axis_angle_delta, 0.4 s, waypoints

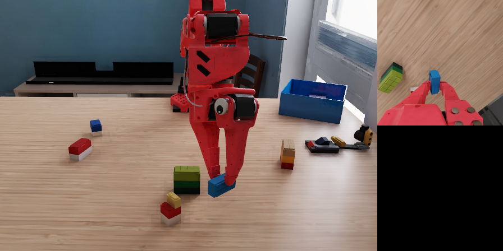R 329 24 52, 38 3 -92, 67 68 30, 12. Camera 652 -14 245, -92 -1 -40, -1 100 0

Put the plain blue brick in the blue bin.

position: 0.0 0.3 0.4; rotation: 0.27 -0.87 0.42 0.5; gripper: 0.9
